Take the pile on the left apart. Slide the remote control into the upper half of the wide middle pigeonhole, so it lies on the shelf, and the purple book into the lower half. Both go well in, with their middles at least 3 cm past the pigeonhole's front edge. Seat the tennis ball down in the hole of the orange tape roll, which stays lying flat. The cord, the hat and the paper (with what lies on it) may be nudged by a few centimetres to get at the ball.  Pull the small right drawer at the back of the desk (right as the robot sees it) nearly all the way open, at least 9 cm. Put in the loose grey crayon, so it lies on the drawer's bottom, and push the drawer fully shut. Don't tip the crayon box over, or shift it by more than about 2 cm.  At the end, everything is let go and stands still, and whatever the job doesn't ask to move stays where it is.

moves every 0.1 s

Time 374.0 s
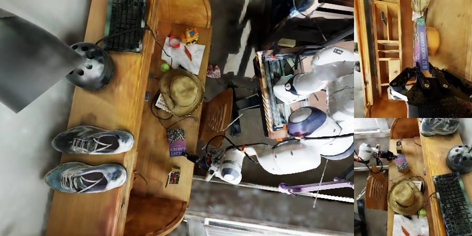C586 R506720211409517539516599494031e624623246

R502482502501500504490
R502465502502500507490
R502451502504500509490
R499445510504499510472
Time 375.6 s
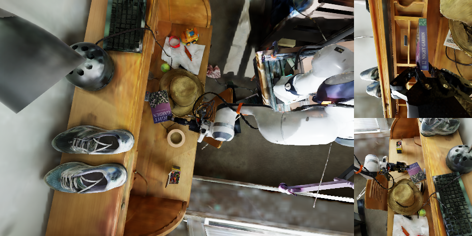C586 R485690265404500527501600501027e621597263

R497484502500494501490
R498486497500494501490
R498487495500495501490
R498487494500495501490
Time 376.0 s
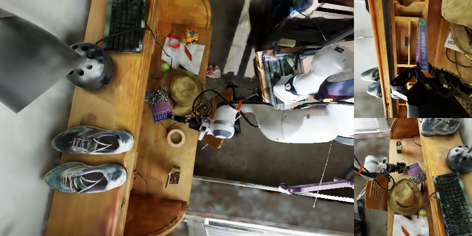C586 R485690266403500525501600501027e621596264

R497486494499496501490
R497486494499496501490
R497486494500496501490
R498488496500497500490
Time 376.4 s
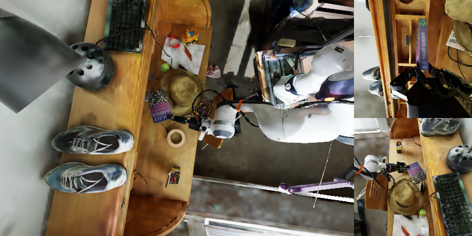C586 R485688265403500523500600500027e621596265

R499492498
R500496500
hold
hold
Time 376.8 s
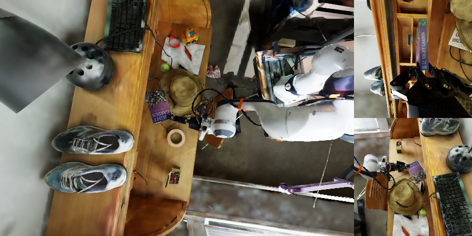C586 R485686265402500522500600500027e621594266

R500502499
R499502499
R499501499
R499501499
R499501499
R499501499
R499501499
R499501499
R489502501
R480502503
R461504507
R446505510
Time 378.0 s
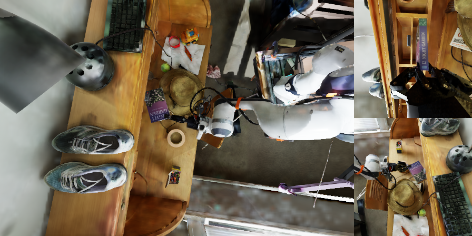C586 R480686267402501522500600499027e619596267

R435507511
R430509511
R434511507
R439512504
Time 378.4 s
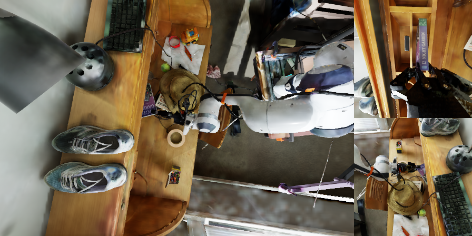C586 R463686273403501523500600498027e610605270

R451513499503498500490
R462514496503498500490
R470515494
R475515493
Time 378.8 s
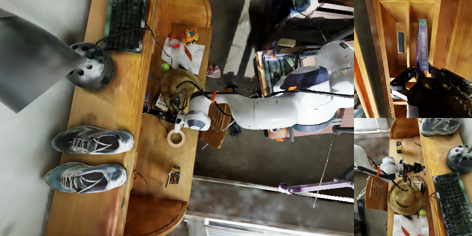C586 R453689274402500522500600499027e604613273

R480514493
R483512495
R488509496
R492507496
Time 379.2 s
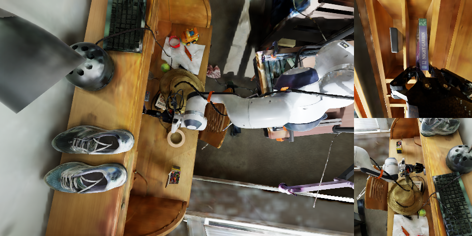C586 R449691274402500521500600499027e602618274

R494505496
R496505496
R497505496
R497505497
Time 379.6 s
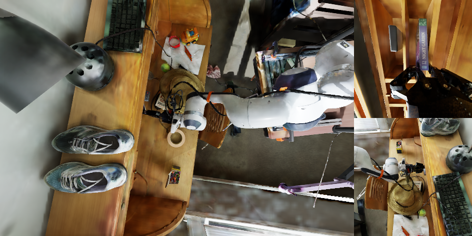C586 R449691273402500520500600500027e602619274

R497504498
R498503500
R499502500
hold
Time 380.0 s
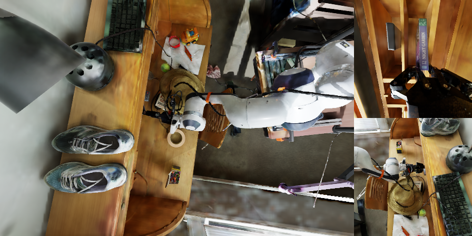C586 R448692273402500521500600501027e601620274

hold
hold
hold
R500499500499500500525
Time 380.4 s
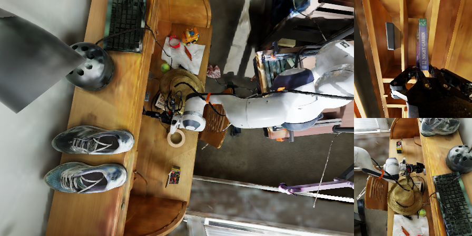C586 R448692273402500521500600501027e601620274

R500499500499500500525
R500499500499500500525
R501500501500500500518
R502503502500501500509
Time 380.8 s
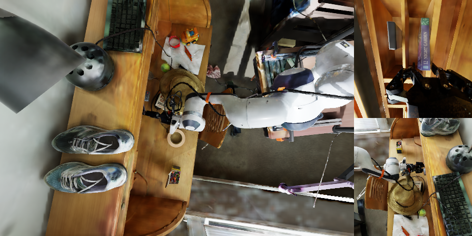C586 R448691272402500521500600500052e601620275

R502503501
R503503501
R502503500
R502503500
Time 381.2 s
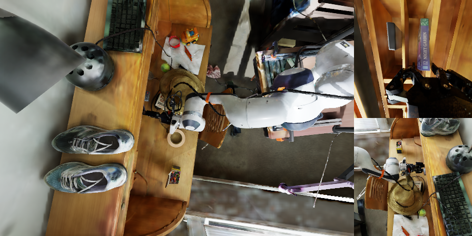C586 R448692273402500522500600500052e601621275

R502502500
R502501500
hold
R509499496
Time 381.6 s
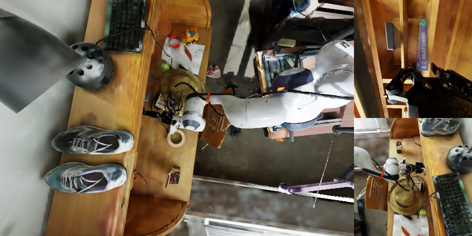C586 R448693273402500522500600500052e601620274

R517498492
R529497489499500500500
R538494487
R537490500492504499500
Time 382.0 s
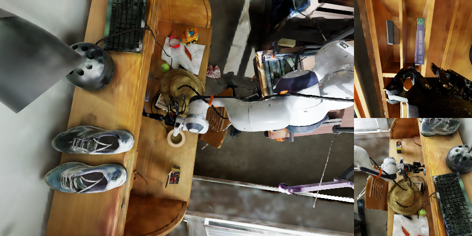C586 R454695269402501522501600501052e603617272

R534488514487507497500
R530486529478514491500
R529484537472520487500
R531483546466522482494
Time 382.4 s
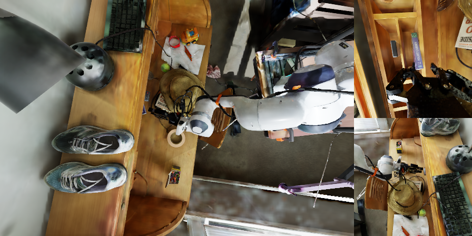C586 R461693276407514535507598481052e607608274

R533480553464521480494
R536477565463519481495
R540476575463518482500
R544476579465517484500
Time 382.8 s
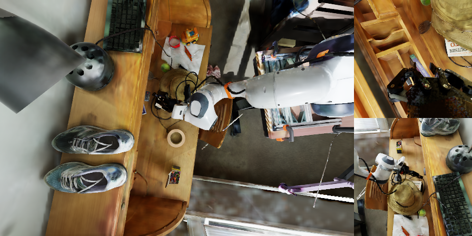C586 R469688296422544543516582445046e610593287

R546477579467516486500
R546478577469515489500
R545479575471514491500
R543481576473513494500
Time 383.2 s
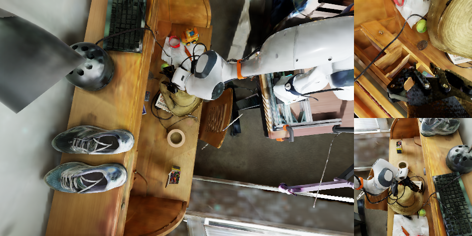C586 R479682321435566538512558420046e616582304

R540483576474513496500
R534485578475513499500
R529487579476513501500
R519490576478511504500
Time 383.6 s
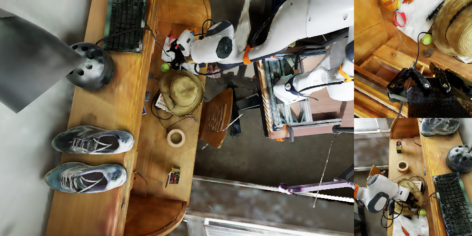C586 R488679346442576529500535407046e621577318

R511493572479510505500
R495499565481509508500
R480503561483508511500
R469508554485506512500
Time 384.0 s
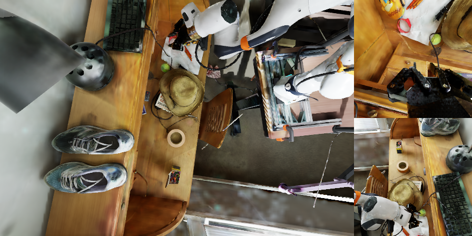C586 R489678366439577520489517402046e624579332

R461512551486505512500
R465510544487505510500
R471506538489504508500
R479501528492503505500
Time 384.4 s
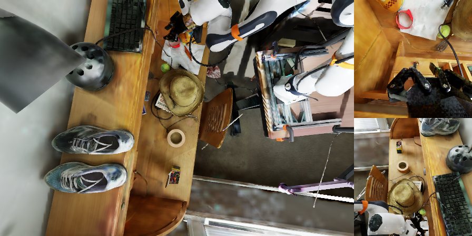C586 R482681377435574514484504401046e622587345

R486499521495503503500
R490498514497502502500
R494499509
R496500508
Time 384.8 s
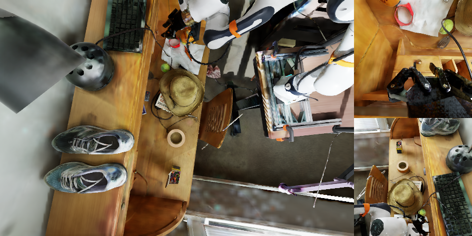C586 R480680379433573512483501401046e622590349

R497501509
R498502510
R498502510
R498502509
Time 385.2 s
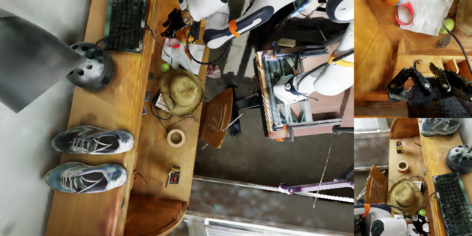C586 R480680380433573512483501402046e622590349

R499501506
R499501502
hold
hold
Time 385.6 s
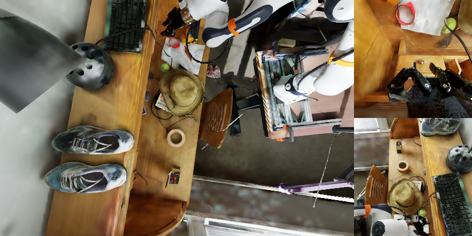C586 R479681382433573512482500402046e621591350

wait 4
R495504500
R490509501
R483515502
R478520503
R477520504
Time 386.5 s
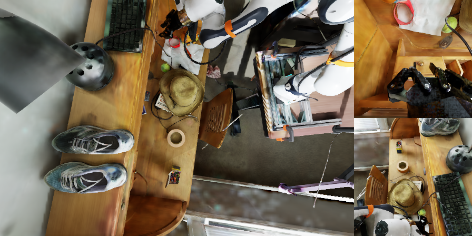C586 R476684381433574512482500402046e619594350

R478519505
R482513505
R486509505
R491505505
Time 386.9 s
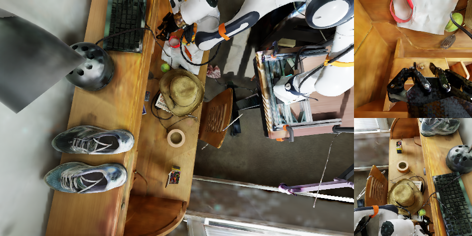C586 R472688382433573511483499402046e615599351

R494502504
R497501504
R498501503
R498501502
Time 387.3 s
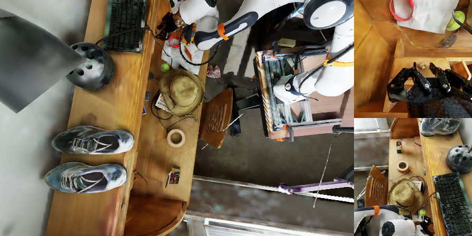C586 R471688382433573511482499402046e614600351

R498501502
R499501501
hold
R500501501500501500460
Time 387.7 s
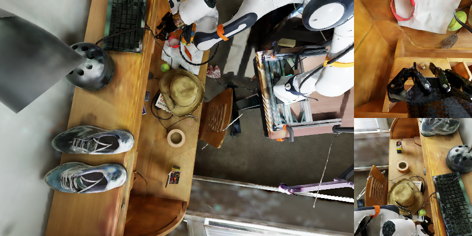C586 R471689382433573512483501402045e614600350

R500500501500501500460
R500500500499501500460
R500500500499501500466
R500500499499501500475
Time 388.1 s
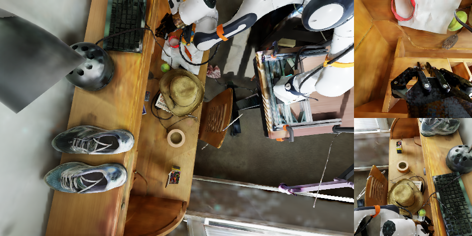C586 R471689382433573513483501402023e614600350

R500500501499501500477
R500500500499501500477
R500500500499501500477
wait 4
R509500499
R518500498
